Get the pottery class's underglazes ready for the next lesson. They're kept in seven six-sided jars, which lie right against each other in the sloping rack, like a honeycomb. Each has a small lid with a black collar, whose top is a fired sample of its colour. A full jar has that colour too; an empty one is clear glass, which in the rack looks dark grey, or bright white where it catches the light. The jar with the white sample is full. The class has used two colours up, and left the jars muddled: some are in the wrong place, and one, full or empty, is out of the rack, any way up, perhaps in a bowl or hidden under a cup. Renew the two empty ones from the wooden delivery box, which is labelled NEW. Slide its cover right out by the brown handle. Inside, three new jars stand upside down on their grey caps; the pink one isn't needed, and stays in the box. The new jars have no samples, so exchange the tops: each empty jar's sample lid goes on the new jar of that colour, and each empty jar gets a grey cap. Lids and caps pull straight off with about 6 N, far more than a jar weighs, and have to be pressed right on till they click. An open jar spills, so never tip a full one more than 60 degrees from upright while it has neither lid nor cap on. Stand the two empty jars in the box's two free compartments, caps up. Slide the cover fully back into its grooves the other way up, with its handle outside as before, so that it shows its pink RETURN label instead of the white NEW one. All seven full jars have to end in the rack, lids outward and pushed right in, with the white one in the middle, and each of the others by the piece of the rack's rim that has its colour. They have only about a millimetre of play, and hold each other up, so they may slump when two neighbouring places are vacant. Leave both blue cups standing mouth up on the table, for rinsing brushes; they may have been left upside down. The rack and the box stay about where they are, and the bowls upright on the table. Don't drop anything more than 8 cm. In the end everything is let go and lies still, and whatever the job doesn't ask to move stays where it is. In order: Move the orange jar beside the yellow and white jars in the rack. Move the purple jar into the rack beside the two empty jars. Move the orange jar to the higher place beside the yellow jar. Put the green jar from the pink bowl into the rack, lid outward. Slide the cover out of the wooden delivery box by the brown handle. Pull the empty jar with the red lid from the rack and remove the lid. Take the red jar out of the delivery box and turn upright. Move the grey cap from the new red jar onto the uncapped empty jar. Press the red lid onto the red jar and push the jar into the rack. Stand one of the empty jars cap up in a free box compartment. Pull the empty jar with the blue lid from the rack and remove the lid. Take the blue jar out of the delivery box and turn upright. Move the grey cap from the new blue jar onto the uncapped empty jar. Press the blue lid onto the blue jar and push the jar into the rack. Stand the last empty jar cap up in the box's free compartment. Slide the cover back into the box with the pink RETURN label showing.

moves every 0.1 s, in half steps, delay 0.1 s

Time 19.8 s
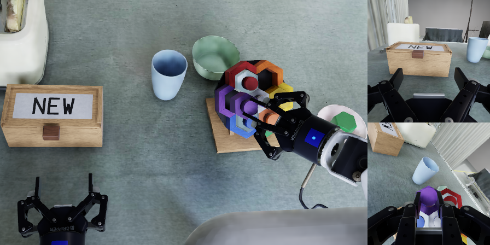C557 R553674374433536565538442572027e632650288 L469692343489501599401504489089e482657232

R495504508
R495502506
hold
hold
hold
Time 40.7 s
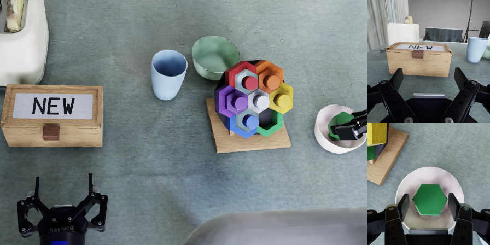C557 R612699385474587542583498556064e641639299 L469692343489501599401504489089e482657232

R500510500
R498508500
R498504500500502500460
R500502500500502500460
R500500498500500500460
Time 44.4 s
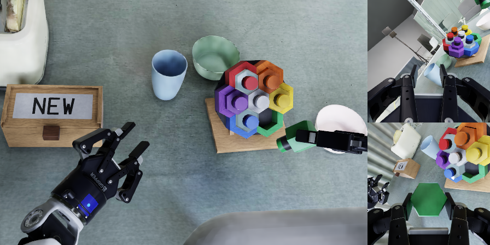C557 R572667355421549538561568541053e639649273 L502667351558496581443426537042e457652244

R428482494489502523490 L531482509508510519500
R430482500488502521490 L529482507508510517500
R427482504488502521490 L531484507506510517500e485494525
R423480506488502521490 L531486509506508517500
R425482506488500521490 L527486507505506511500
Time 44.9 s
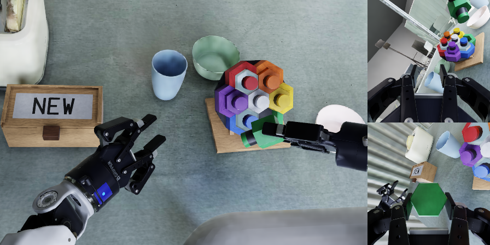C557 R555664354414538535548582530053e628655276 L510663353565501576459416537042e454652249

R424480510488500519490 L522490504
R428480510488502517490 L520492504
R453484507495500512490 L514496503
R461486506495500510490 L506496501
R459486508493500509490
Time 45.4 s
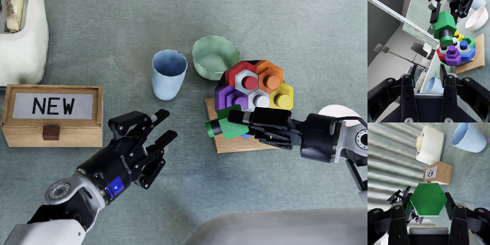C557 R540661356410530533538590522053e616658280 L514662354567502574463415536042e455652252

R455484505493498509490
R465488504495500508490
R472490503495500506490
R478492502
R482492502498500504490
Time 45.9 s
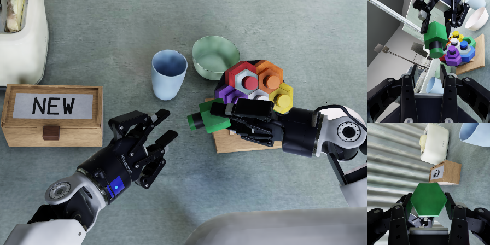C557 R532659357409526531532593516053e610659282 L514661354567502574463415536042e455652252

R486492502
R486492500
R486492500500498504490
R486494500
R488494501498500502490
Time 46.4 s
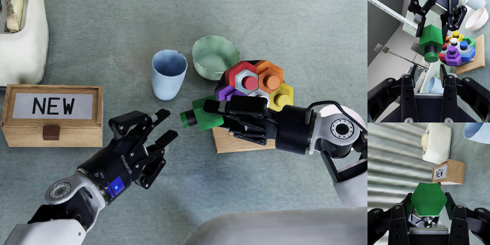C557 R529658357408525530530594515053e608659283 L514661354567502574463415536042e455652252

R490494501
R494494501e507498507
R496496500e509498507
hold
hold
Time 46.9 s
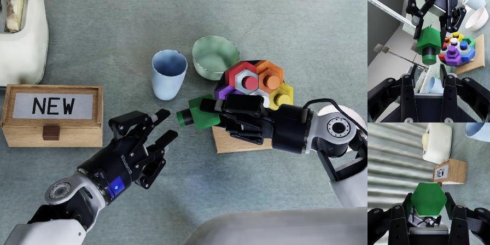C557 R527657357408525530530594514053e608659284 L514661354567502574463415536042e455652252

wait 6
L506500505502502496500
L513500507505504492500
L517498510505504490500
L515496510505504492500
L511496507505502494500
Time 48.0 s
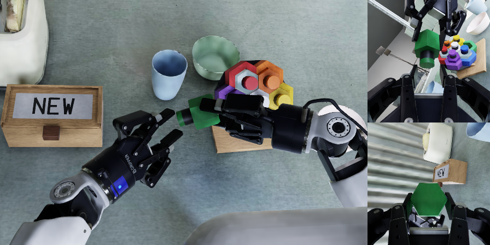C557 R527657357408525530530594514053e608659284 L517662355569497573460415535042e457653254

L510494505
L512494503
L512494505
L512494503
L510494503
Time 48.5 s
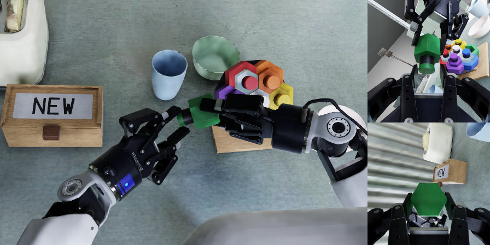C557 R527657357408525530530594514053e608659284 L520661356569495572458416534042e459654255

L506494503500500500460
L502496502500500500460
L502498500500500500472
L502500500500502500474
L502500500500502500474
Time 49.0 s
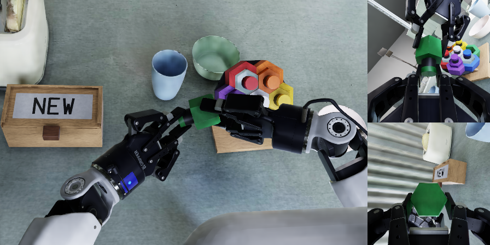C557 R527657357408525530530594514053e608659284 L520660356569495572458416534027e459654255

L502500500500502500474
hold
hold
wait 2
R498498500500500502516
R498498500500500502516
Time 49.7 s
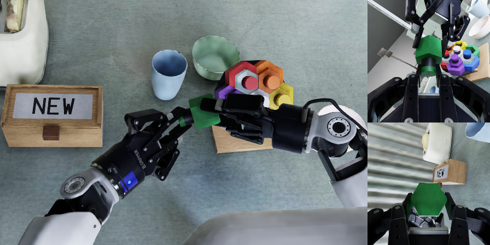C557 R527657358408525530530594514053e608659284 L520660356569495572459416534027e459654256

R498500500500500502514
hold
hold
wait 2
R516496500
R532490497
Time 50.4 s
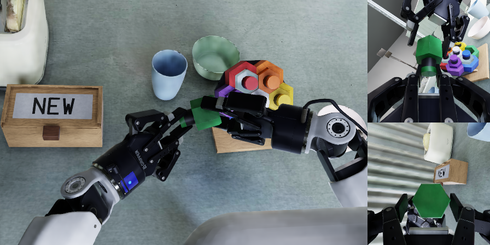C557 R527656357408524530529595514068e608659284 L521660356570496572459416535027e459654256

R545486495 L492504501503502506490
R547486495 L488512503506506515490
R537490496 L477518506511510525490
R528494497 L471520507515512530490
R514498498 L465520508515512532490
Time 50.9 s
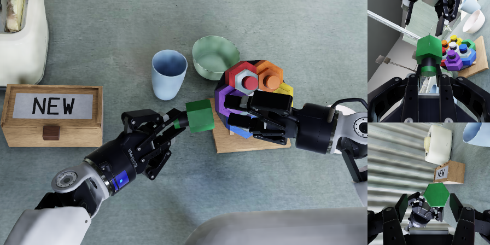C557 R536653356408523530529595514068e614658282 L518663357574500568472409531027e455652258

R506500499 L467520507514512534490
L469518507514514534490
L471516507514514534490
L473514509514512534490
L475514507514512534490
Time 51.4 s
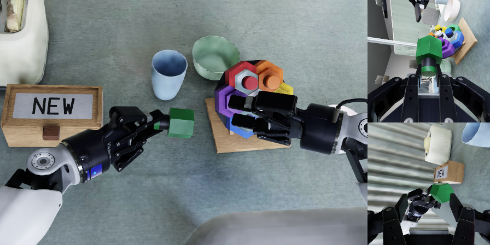C557 R537653356408524531529595514068e615658282 L510668358579515560503402520027e447646264

L479514508514514534490
L481514508514514534490
L485512508514514534490
L487514509514514534490
L491512509515514532490
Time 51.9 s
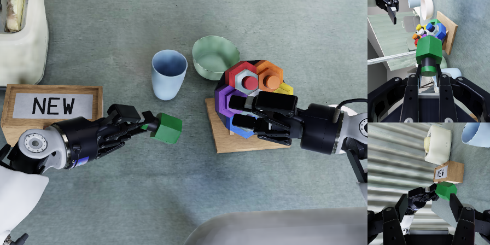C557 R538653356408524530529595514068e615658282 L505672360579532553534406505027e441640270

L493512509515512532490e474462533
L497512508516512534490e472458537
L499512510516514536490
L505512511515514532490
L509512509515514532490
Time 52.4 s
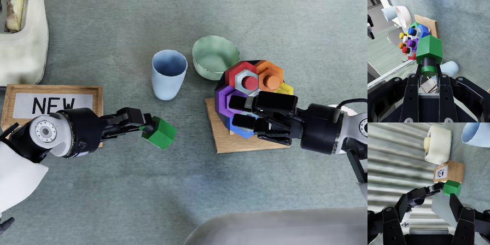C557 R538653356408524530529595514068e615658282 L504676362573548549560421488027e437632278

L513514507515514532490e480438558
L511510511516514534490
L512510515516514536490
L519510514516516534490
L523512515516516534490
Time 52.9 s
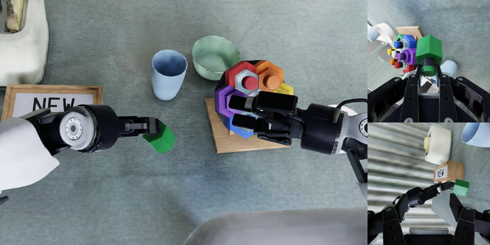C557 R538653356408524530529595514068e615658282 L508681364562562548578444471027e435620291

L529512515516516534490
L535514514516516534490
L537516512518516534490
L539520510517516532490
L541524508515516532490
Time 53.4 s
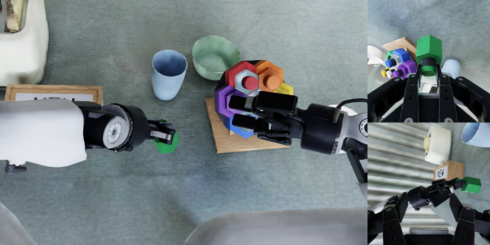C557 R538653356408524530529595514068e615658282 L514686366548572550586474455027e444608308

L535526510515514532490
L531524507513514526490e566484545
L522518504510510517490
L512516503507506511490
L506518503503502506490
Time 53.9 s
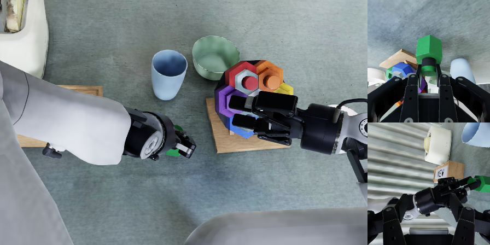C557 R538653356408524530529595514068e615658282 L521692368537576553584498445027e457604318

L504520500e532490518
L504512498502502502490e534482520
L504504504504504502490
L502508504
L502512500
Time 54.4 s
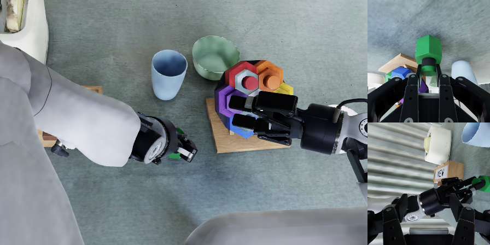C557 R538653356408524530529595514068e615658282 L521695368535577554583500445027e463603321

L502512496e527490513
L502512498e533484516
L502506504
hold
hold
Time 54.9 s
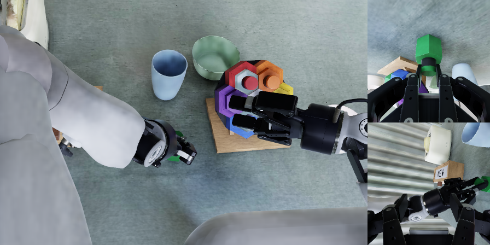C557 R538653356408524530529595514068e615658282 L521698368536576554583500445027e467602323

hold
hold
L500502498500500502514
L500502498500500502514
L500502498500500500512
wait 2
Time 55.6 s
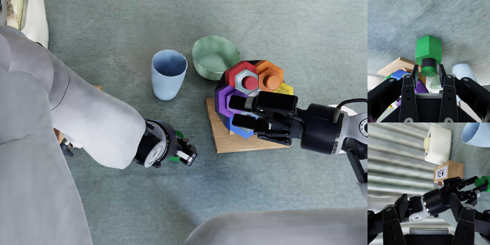C557 R538653356408524530529595514068e615658282 L521698368535577554583501445040e467601323

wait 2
L500474500
L500448500
L501444506495496491500
L506456505490492483500e488462501
L510470503485486474500e486478498
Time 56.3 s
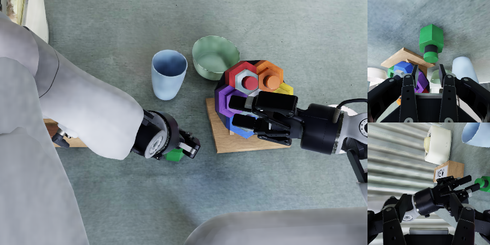C557 R538653356408524530529595514068e615658282 L522690367538577552584495446040e464596323

L512476503483486472500
L510482503483484470500
L508486499481482472500
L508488497481482472500
L508488499481484472500
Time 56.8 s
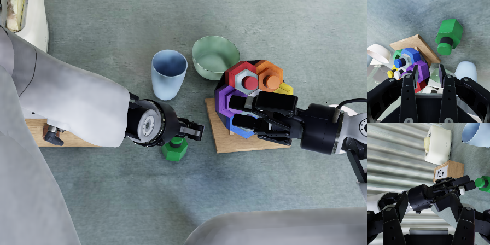C557 R538653356408524530529595514068e615658282 L526685367551573546585465461040e459595321

R504508504492504499472 L504492496481482472500
R507518509484508498472 L504492498481482472500
R514522516474512497481 L504492496479482472500
R520524518468516499500 L502492496479480474500
R522520520468516499500 L503494494481480474500
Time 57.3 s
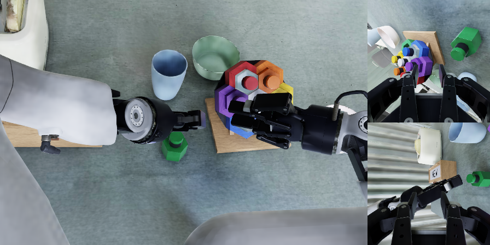C557 R540657358410530532532595498041e614658282 L528682366562566542577439483040e454600317

R520520518468516499500 L503496494481480474500
R516518518468518497500 L499498492479480474500
R512518517466518496500 L499496494479480474500
R506514517468516499500 L497498494478480476500
R504514519468518499500 L497498494478480476500
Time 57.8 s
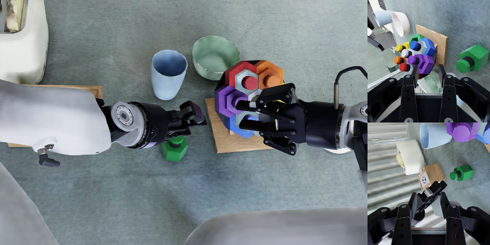C557 R545664362417544534532588464040e611658285 L529680365569558543561421508040e449605313

R498516516472516501500 L495498491478480476500e479530474
R495504510482510500500 L497500494488488485500e486522480
R495506510478510498500e610452562 L497502492488486485500
R493512511466516496500e637430587 L497498492482482480500
R499530510453520489500e618428595 L493498489478478478500
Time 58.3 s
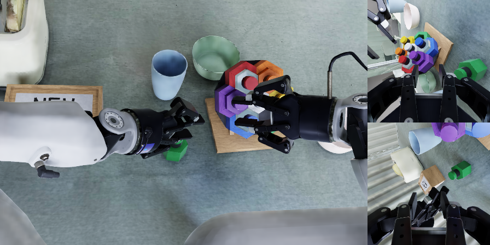C557 R543665365419547534525581447040e611657290 L528679364572552545543414529040e446610309

R497544508443526486500e579434589 L491498489478478476500
R495550508437528483500e542444581 L491500489478478476500
R487550507437528483500e506460571 L489502489478478478500
R479546508443524486500e477474560 L489500489478478478500
R467538507451522491500e457486548 L487500489478478478500
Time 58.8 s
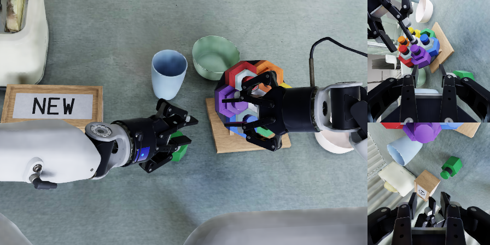C557 R540671366426562527518556419040e620648303 L526678361573546551517416552040e442614303

R455522507462518496500 L485500488478478478500
R451522505466516496500 L483500488478476478500
R449522505468516499500 L483500488478476478500
R447526504468516499500e458482536 L481502486478476480500
R445530502466516498500e461474540 L479502486478476480500
